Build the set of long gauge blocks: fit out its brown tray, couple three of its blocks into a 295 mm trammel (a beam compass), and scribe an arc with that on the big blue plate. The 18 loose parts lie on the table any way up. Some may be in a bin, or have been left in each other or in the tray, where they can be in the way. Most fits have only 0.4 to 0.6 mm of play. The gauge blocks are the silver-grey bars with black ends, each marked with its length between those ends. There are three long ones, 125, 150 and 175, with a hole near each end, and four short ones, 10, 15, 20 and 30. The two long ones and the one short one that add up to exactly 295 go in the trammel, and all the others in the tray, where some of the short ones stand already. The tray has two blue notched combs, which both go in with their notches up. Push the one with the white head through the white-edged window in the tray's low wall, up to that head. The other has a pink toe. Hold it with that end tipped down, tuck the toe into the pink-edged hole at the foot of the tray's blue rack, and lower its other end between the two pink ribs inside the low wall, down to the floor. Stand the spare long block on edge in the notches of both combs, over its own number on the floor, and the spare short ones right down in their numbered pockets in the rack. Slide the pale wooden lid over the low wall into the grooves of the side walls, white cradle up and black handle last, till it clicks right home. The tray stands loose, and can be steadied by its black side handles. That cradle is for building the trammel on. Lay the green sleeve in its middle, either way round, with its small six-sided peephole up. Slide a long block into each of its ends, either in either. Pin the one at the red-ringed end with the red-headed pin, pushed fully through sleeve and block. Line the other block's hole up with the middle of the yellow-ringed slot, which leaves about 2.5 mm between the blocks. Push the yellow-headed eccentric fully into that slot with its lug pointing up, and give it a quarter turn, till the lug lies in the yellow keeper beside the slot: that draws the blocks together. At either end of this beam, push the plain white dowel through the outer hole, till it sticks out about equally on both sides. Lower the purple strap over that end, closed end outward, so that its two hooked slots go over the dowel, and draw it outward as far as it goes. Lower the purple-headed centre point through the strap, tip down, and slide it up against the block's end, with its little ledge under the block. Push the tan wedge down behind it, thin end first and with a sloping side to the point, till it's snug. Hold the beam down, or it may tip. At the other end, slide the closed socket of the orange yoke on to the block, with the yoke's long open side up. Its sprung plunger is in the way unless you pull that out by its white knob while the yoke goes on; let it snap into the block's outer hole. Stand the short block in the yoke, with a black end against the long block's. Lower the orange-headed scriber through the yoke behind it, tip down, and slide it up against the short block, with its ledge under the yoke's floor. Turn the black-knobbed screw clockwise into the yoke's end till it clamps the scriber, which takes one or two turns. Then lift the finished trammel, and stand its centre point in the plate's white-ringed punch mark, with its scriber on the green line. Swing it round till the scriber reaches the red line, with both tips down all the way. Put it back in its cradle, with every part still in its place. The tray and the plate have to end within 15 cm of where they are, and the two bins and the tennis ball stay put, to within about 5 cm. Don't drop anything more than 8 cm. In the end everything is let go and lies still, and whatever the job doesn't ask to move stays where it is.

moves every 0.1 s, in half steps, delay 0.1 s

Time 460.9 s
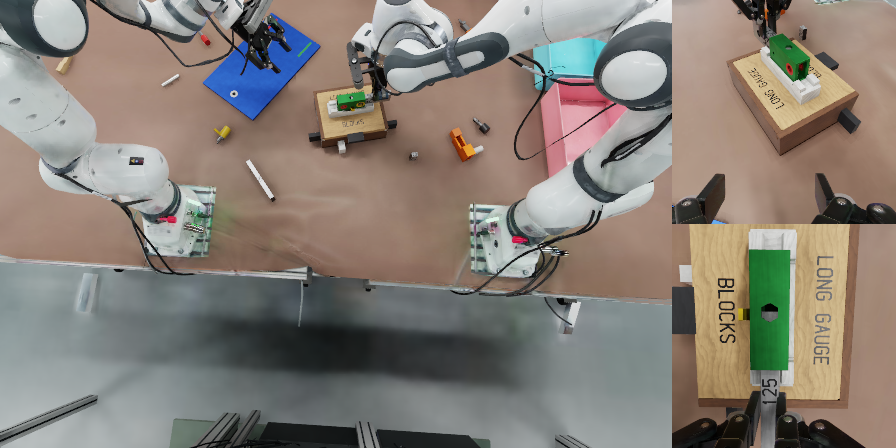C577 R536730399500600500481500598014e621603338 L468721421564573475464500407073e389599350

R520500503
R516500501
R514500501
R514500501
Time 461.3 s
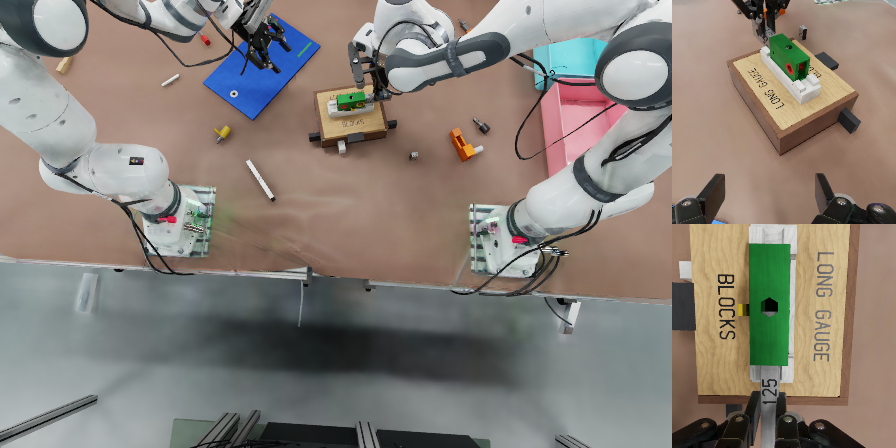C577 R537730399500600500481500598014e622602338 L468721421564573475464500407073e389599350

R512500501
R510500499
R504500500
hold
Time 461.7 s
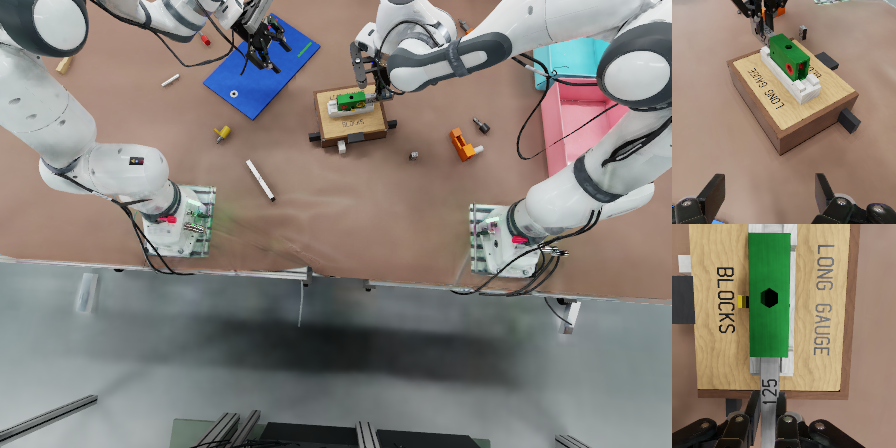C577 R539730400500600500481500598014e622602337 L468721421564573475464500407073e389599350

hold
hold
R500498498498500500521
R500498498500500500521
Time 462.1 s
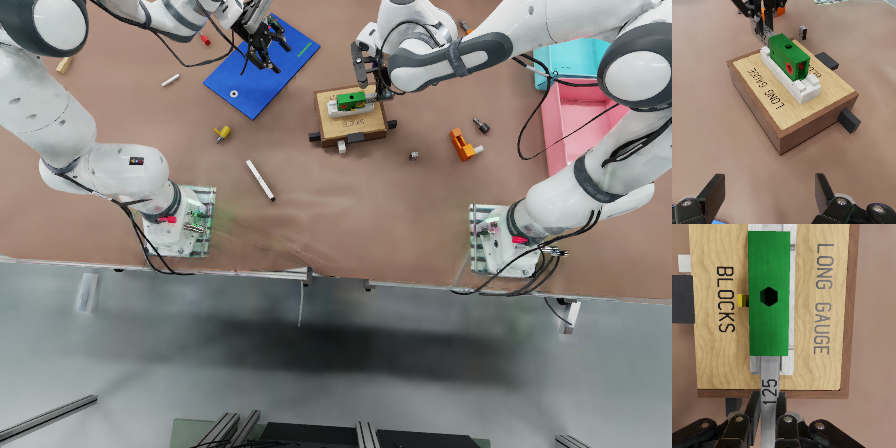C577 R539730400500600500481500598014e622602337 L468721421564573475464500407073e389599350

R498498498500500500521
R494498496500498500511
R484494493
R481494491
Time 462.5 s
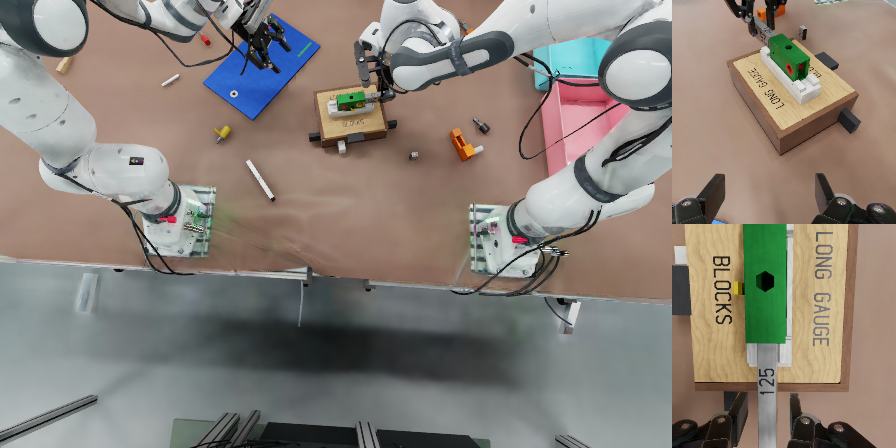C577 R541731400500600500482500598035e623602337 L468721421564573475464500407073e389599350

R482494493
R486494493
R490496497
R494498500
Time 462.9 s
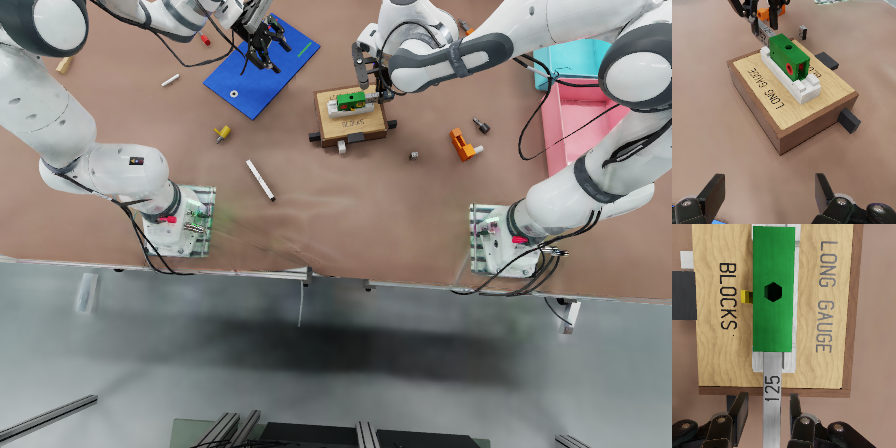C577 R540730399500600500480500598034e623602336 L468721421564573475464500407073e389599350

R496500502
R498500504
R498502504
R498502502
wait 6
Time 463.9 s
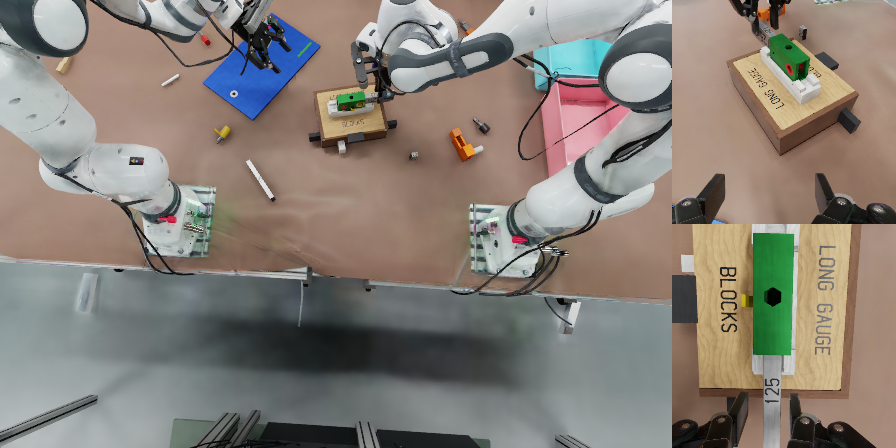C577 R539729399500600500481500598034e623601336 L468721421564573475464500407073e389599350

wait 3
R522500507497500514500
R545498509494500526500
R563496514496498534500
R579494513500498532500
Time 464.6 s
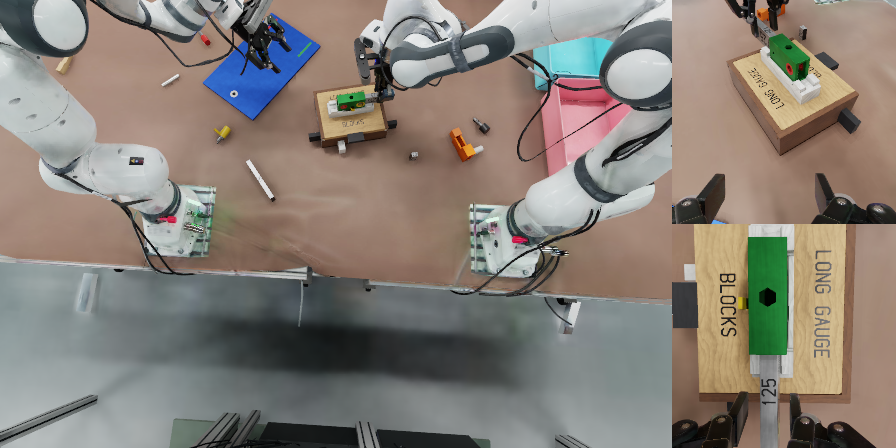C577 R540730400491600495482503598034e624601337 L468721421564573475464500407073e389599350

R578492503504498526500
R558490491507496516500
R547488487509496512500
R537490486509496510500
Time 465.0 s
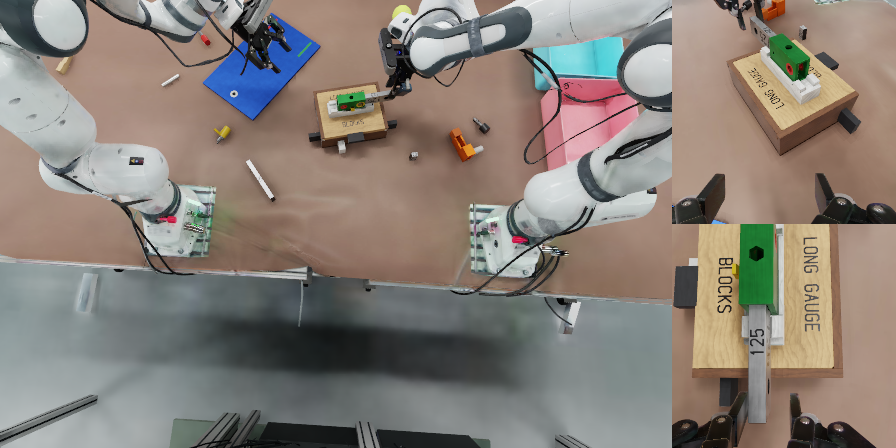C577 R548730403477597492483504598034e630599335 L468721421564573475464500407073e389599350

R537490488509496510500
R540494494509496510500
R542494496508496508500
R542496496506496508500
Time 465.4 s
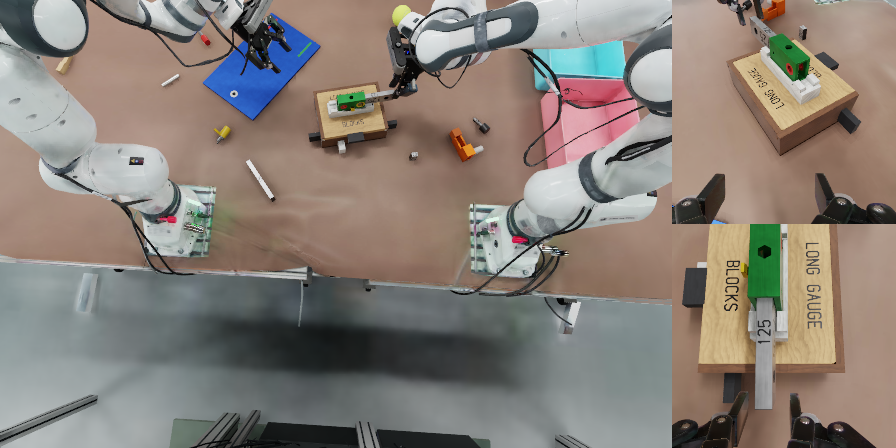C577 R550729403470595491482503598034e631598332 L468721421564573475464500407073e389599350

R542496496506496508500
R536496494508498504500
R532496492508498500500
R525496488510498497500
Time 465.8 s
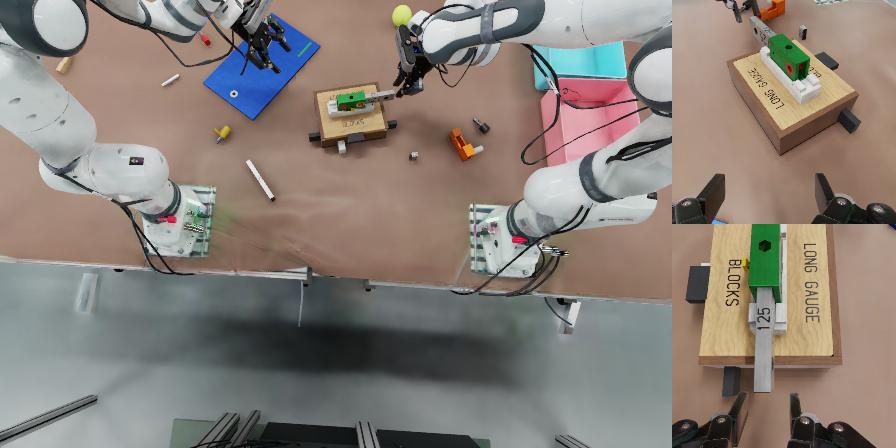C577 R553729404464593490482503598034e632597331 L468721421564573475464500407073e389599350

R519496489510496495500
R519496489510496495500
R521496491510496495500
R522496493508498496500
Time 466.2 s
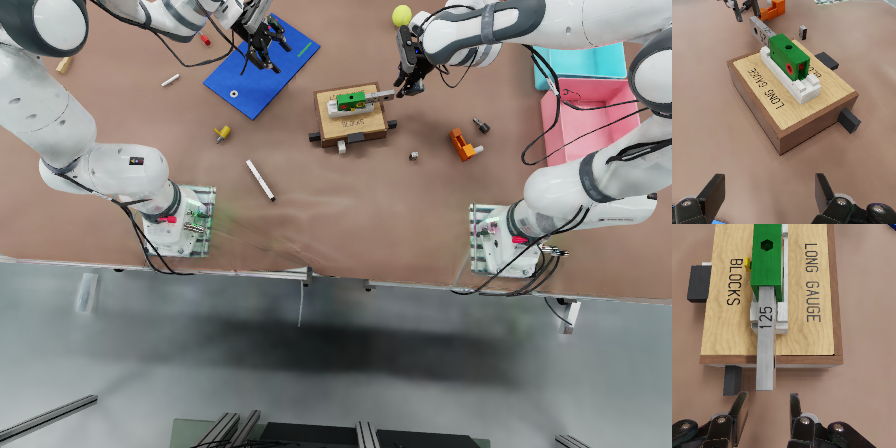C577 R553729403464593491482502598034e632597330 L468721421564573475464500407073e389599350

R518496495506498498500
R510496497
hold
hold
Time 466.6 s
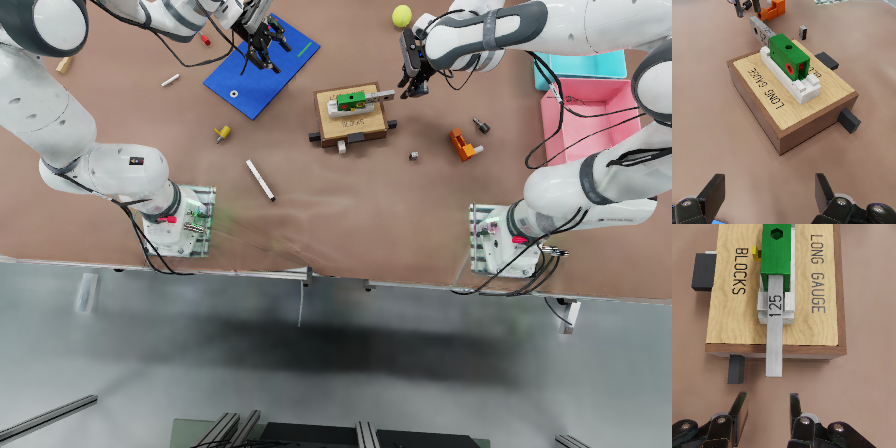C577 R556729402466594494481499598034e632596327 L468721421564573475464500407073e389599350

R494502502
R494504502
R494504502
R494504502
R494504502
R494504502
R494504502
R494502502
R494502504
R494500504
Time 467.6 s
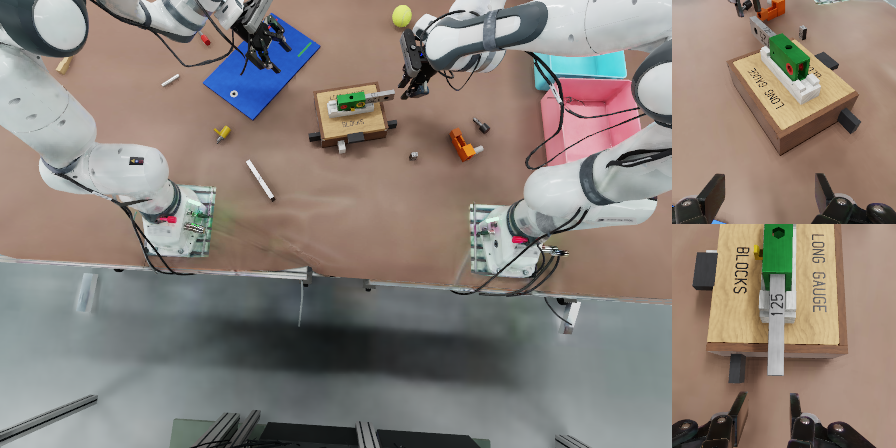C577 R556729402466594494481499598034e632596326 L468721421564573475464500407073e389599350

R494498504
R496498504
hold
hold
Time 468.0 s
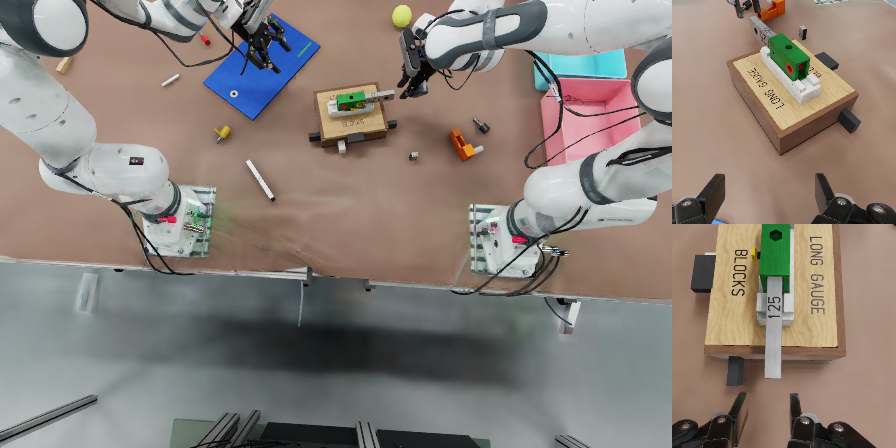C577 R556729402466594494481500598034e632596327 L468721421564573475464500407073e389599350

hold
hold
hold
R500500498500500498469
R498500498500500498469
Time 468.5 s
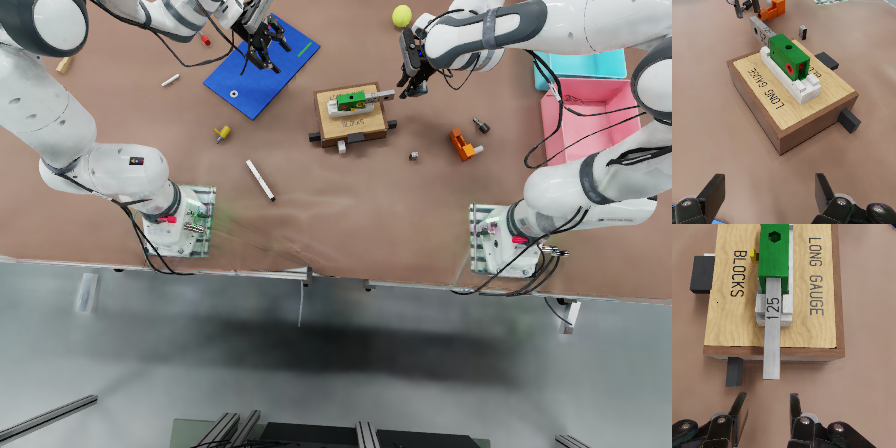C577 R555729403465594494481499598034e632596327 L468721421564573475464500407073e389599350

R496500496500500498471
R494500496500502498485
R490500497
R486500495
